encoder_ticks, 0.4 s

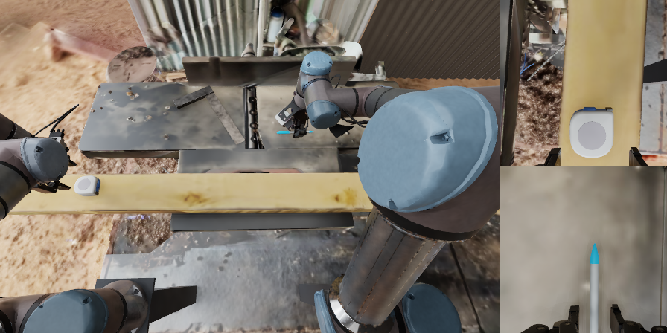R joints 93 -63 106 -133 -90 -87, 571 -182 13, 0 0 -100, -100 -2 0, 33. L joints 94 -102 131 -118 -90 -88, 344 508 133, 0 0 -100, -100 -5 0, 66. Camera 69 6 752, 44 -2 -90, -2 -100 1
3108,1334,3255,531,1021,1057,33,3117,884,3534,703,1020,1049,66

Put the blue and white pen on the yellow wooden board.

3106,1316,3252,551,1021,1055,0,3117,884,3534,703,1020,1049,66
